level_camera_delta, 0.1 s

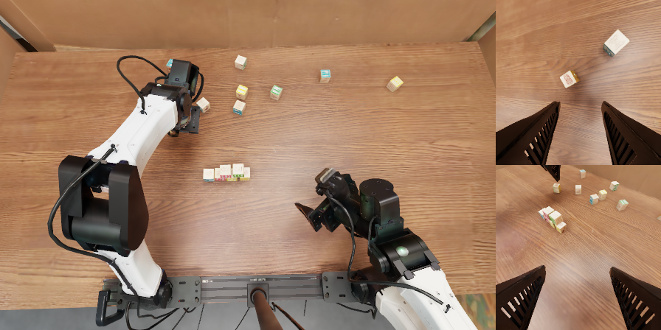R 160 667 157, -52 64 56, 73 0 68, 94. L -187 694 363, -23 93 30, 97 23 2, 56. Camera 790, 0 95 32, 100 0 0

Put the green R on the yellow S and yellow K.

R500500500500500500501 L481496513515476490501
